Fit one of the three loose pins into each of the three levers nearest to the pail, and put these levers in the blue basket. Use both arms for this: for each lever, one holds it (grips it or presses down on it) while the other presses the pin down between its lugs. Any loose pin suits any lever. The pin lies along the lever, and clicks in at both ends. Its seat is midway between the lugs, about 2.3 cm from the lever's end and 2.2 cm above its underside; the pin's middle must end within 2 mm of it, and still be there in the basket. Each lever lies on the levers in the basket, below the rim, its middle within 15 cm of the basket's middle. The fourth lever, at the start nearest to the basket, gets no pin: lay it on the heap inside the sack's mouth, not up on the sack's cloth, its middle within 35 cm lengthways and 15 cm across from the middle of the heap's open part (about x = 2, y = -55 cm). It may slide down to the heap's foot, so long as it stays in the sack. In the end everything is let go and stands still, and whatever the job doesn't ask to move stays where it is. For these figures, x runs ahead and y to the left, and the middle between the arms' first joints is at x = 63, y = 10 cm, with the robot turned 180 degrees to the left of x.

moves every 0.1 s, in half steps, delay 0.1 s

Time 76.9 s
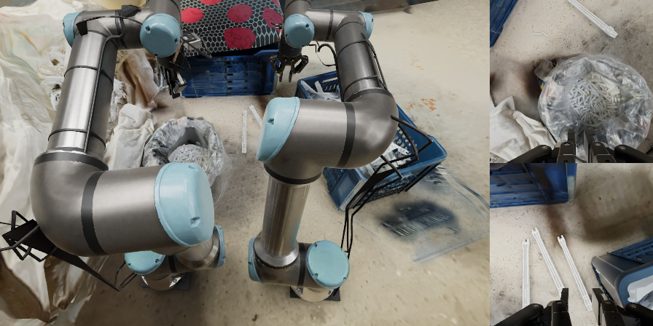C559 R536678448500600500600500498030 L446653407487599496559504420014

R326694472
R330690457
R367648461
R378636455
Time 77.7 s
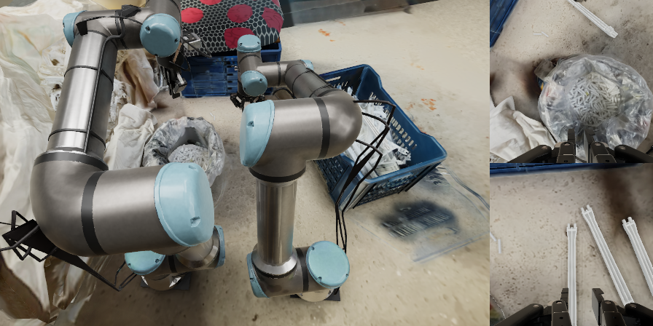C559 R503714441500600500600500498030 L446653407487599496559504420014

R491514494
R495508495
R497506496
hold
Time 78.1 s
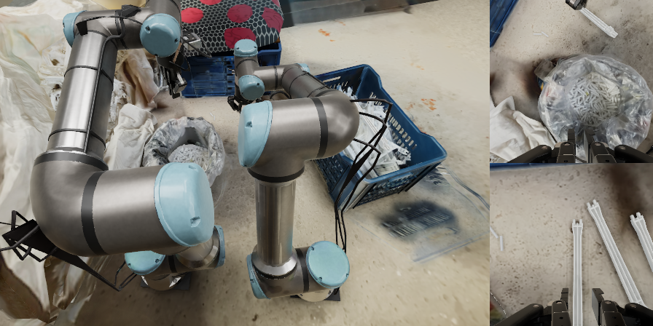C559 R501716440500600500600500498030 L446653407487599496559504420014

hold
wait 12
R499532531
R501596585
R503632609
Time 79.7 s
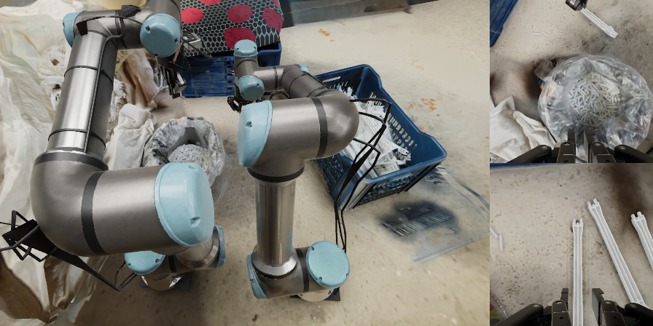C559 R501717441500600500600500498030 L446653407487599496559504420014

R503620597
R504590566
R503554538
R501528518
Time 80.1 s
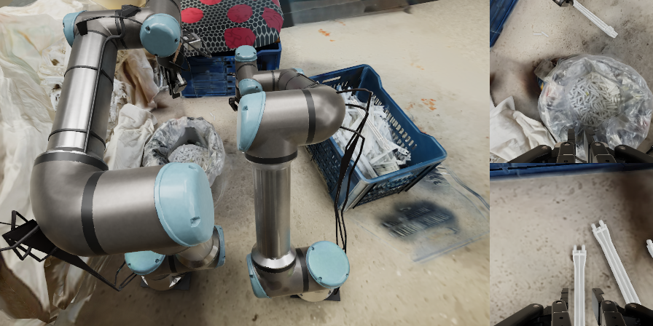C559 R502731452500600500600500498030 L446653407487599496559504420014

R499514508
R499508504
R500506500
R500502500
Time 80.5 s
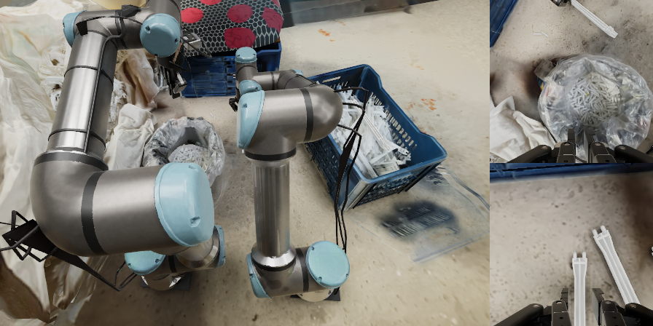C559 R502733454500600500600500498030 L446653407487599496559504420014

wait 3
R500510498
R500522498
R500524498
R500528498
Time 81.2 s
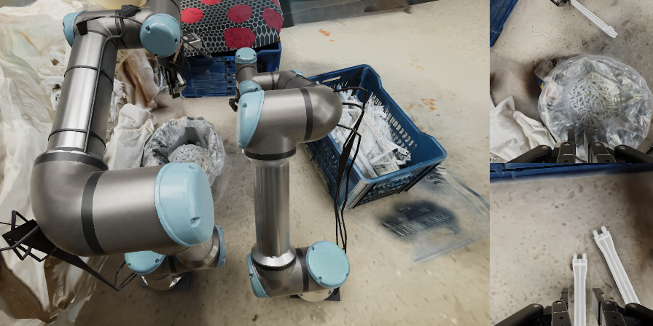C559 R502734454500600500600500498030 L446653407487599496559504420014

R500526498
R500520498
R500514498
R500508498500500500471
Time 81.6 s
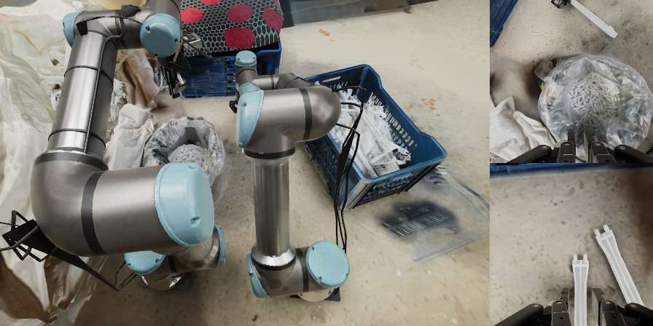C559 R502737454500600500600500498030 L446653407487599496559504420014

R500506498500500500471
R500504498500500500471
hold
R500500498500500500480
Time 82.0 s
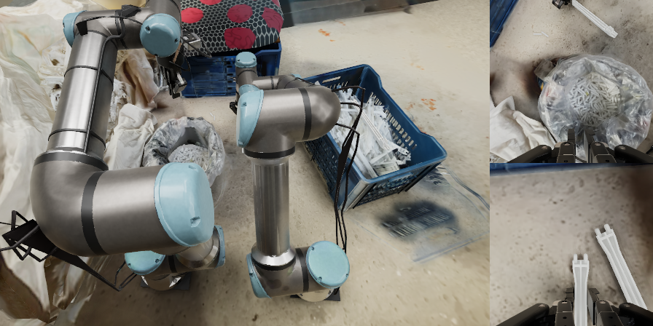C559 R502738454500600500600500498018 L446653407487599496559504420014

R500500498500500500484
R500500498500500500484
R500498498500500500484
hold
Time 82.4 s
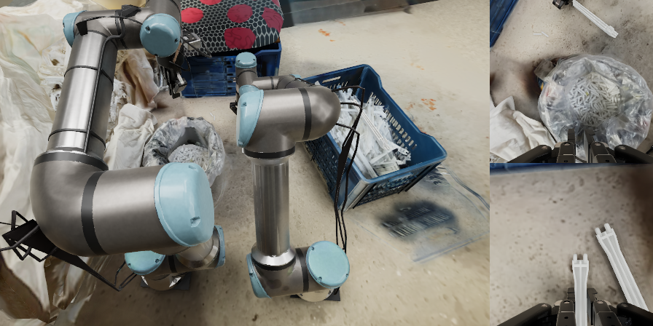C559 R502738454500600500600500498016 L446653407487599496559504420014

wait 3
R500488502
R500480502
R503460495
R506442489
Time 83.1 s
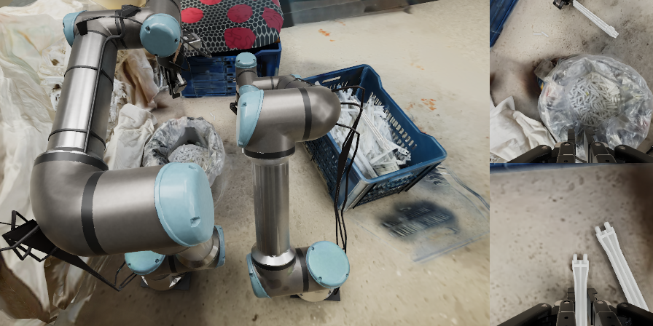C559 R502738453500600500600500498016 L446653407487599496559504420014

R518416466500516500490
R530394442500532498490
R529414446500532498490
R523436457500524498490
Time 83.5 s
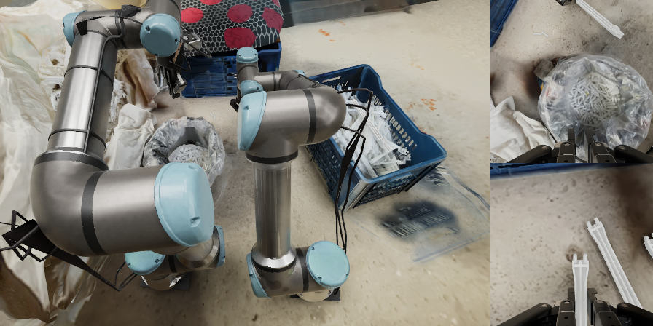C559 R503729450500600500600500493016 L446653407487599496559504420014

R516462475502516500490
R510480488502508500490
R505488495
R504492499
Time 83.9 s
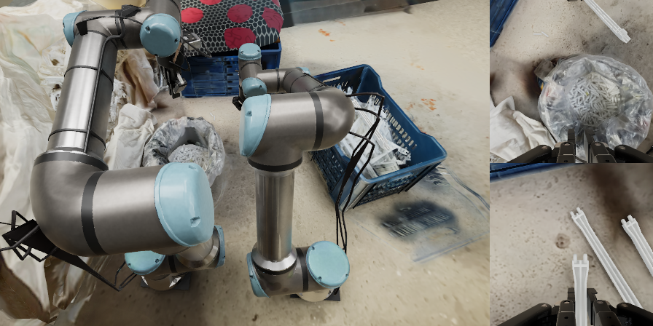C559 R505724446500600500599500485016 L446653407487599496559504420014

R502494502
R502496502
hold
hold
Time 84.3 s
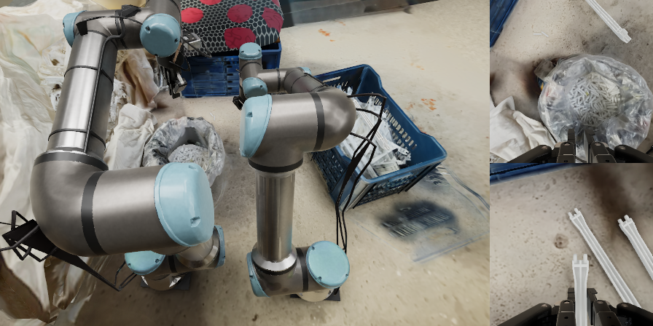C559 R506723445500600500599500484016 L446653407487599496559504420014

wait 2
R504502497498502500490
R518502485500510500490
R538502465500524500490
R562502440500542500490
R586502413500558500490
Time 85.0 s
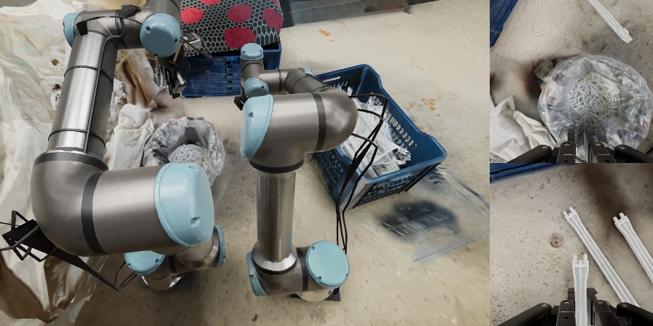C559 R508723444500600500598500480016 L446653407487599496559504420014

R604506386500574500490
R617510359500588498490
R625516333500598498490
R625522313500606498490
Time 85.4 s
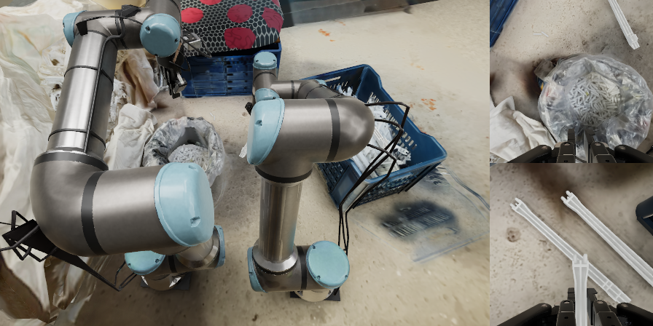C559 R520723432501600500589499454016 L446653407487599496559504420014

R618530296502612498490
R608538284502614498490
R594544278502614498490
R579548281502610498490
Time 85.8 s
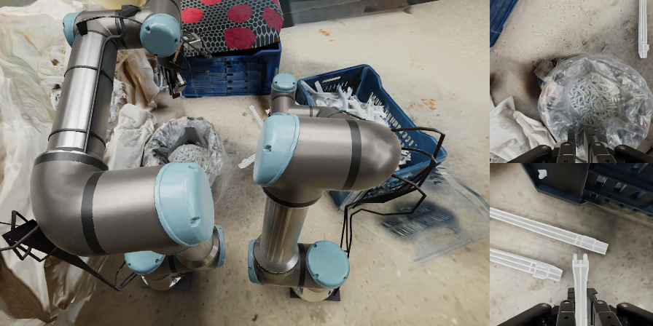C559 R534726408502600500559499419016 L446653407487599496559504420014

R562552290502604500490
R547552307502596500490
R532548330502584500490
R522542360502568500490
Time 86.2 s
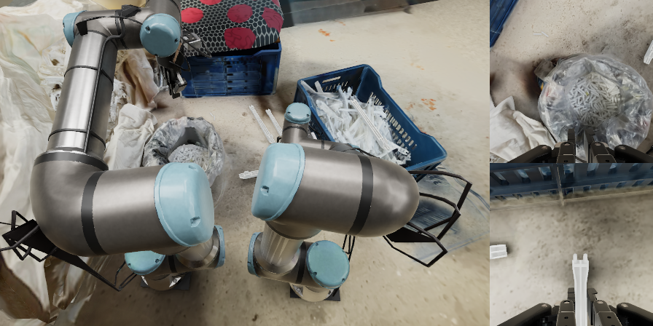C559 R543732383502600500519500402016 L446653407487599496559504420014

R512532396500550500490
R506522432500532500490
R503514461500518500490
R502508479500510500490
